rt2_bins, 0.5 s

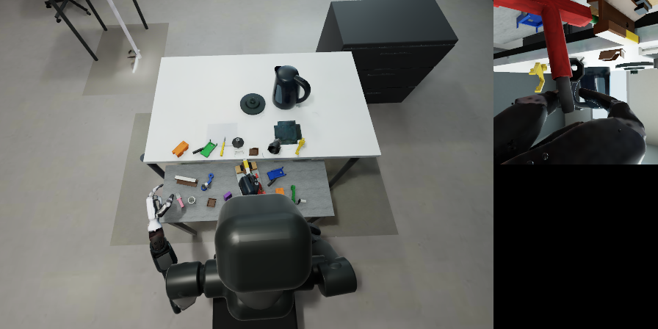R 424 -1 72, 79 -49 -36, 54 84 3, 7, tips 0 105 163, -2 138 178, -10 98 117, -31 99 119, -48 100 120. L 331 376 161, 71 -70 1, 64 65 42, 51, tips -8 103 160, -6 176 167, 8 110 110, 33 113 109, 41 114 111. Camera 40 24 1092, 40 1 -92, -2 -100 -2

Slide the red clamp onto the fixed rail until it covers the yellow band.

0 127 116 128 128 128 128 141 128 123 131 127 139 131 128 128 128 128 128 128 128 128 128 128 128 128 128 128 128 114 128 128 128 128 128 128 128 128 128 128 128 128 128 128 128
